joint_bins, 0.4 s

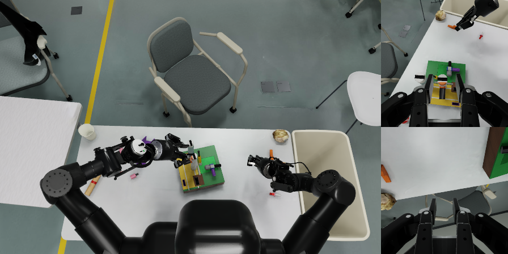R joints 83 -40 -42 91 -42 -15 -10, 424 -247 161, 57 22 -79, -7 97 23, 29. L joints -108 46 14 -105 -97 29 14, 370 62 368, 27 -64 -72, -92 -38 0, 37. Camera 28 29 1372, 41 3 -91, 6 -100 0

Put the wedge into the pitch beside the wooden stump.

105 134 126 104 119 113 132 85 120 126 137 128 124 123 129 108
